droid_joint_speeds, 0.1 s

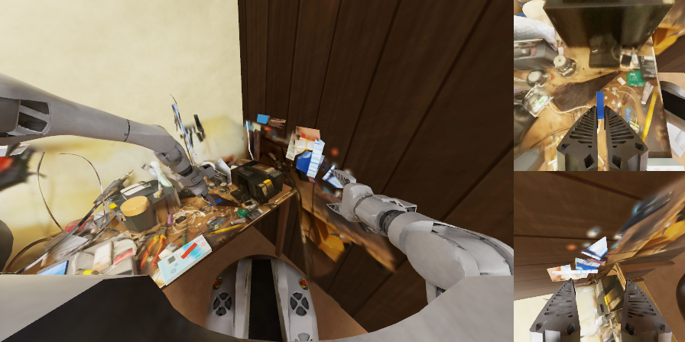R joints -126 10 9 -167 97 -12 -55, 187 -253 257, 94 0 -35, -35 1 -94, 119. L joints -31 52 138 -94 -87 40 -16, 322 248 61, 25 -23 -94, -72 -69 -2, 17. Base. Camera -235 25 573, 87 0 -50, 0 -100 0

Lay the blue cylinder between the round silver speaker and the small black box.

[0.00, 0.00, 0.00, 0.00, 0.00, 0.00, 0.00, 0.01, 0.37, -0.60, -0.30, 1.01, -0.19, 0.12, -0.26, 0.90, 0.000, 0.000, 0.00]
